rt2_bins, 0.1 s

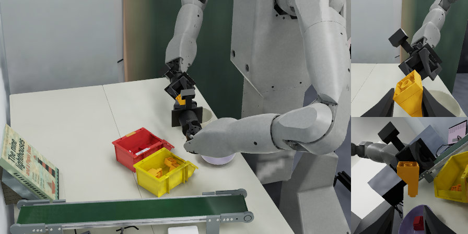R 324 -45 178, 15 99 5, 75 -8 -66, 34. L 355 28 201, -8 -99 10, -100 8 1, 30. Camera 797 1475 1054, -24 -82 -52, -96 28 0

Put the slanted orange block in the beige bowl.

0 128 128 128 128 128 128 153 128 128 128 128 128 128 255
